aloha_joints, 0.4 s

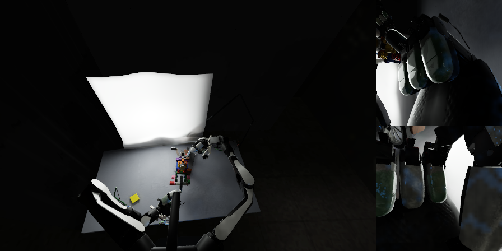R joints -1 -73 103 34 -55 -20, 499 -83 240, -4 100 9, -60 -10 79, 15, tips 44 90 63, 48 53 71, 19 76 -1, 32 72 -13, 47 73 -29. L joints 64 -51 3 134 52 139, 210 4 263, 74 -51 43, 21 -43 -88, 23, tips 14 -96 66, 20 -49 71, 9 -76 -4, 27 -74 -14, 44 -77 -30. Camera -43 -41 1200, 63 -2 -78, -2 -100 1
[1.122, -0.885, 0.060, 2.341, 0.904, 2.434, 0.25, 0.014, -0.096, 0.066, 0.020, -0.049, 0.071, 0.009, -0.076, -0.004, 0.027, -0.074, -0.014, 0.044, -0.077, -0.030, -0.021, -1.270, 1.802, 0.590, -0.958, -0.358, 0.15, 0.044, 0.090, 0.063, 0.048, 0.053, 0.071, 0.019, 0.076, -0.001, 0.032, 0.072, -0.013, 0.047, 0.073, -0.029]

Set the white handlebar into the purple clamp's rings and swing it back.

[1.122, -0.885, 0.060, 2.341, 0.904, 2.434, 0.31, 0.014, -0.095, 0.066, 0.020, -0.050, 0.071, 0.009, -0.076, -0.004, 0.027, -0.074, -0.014, 0.044, -0.077, -0.030, -0.037, -1.428, 2.085, 0.654, -1.170, -0.393, 0.00, 0.044, 0.090, 0.063, 0.048, 0.053, 0.071, 0.019, 0.076, -0.001, 0.032, 0.072, -0.013, 0.047, 0.073, -0.029]
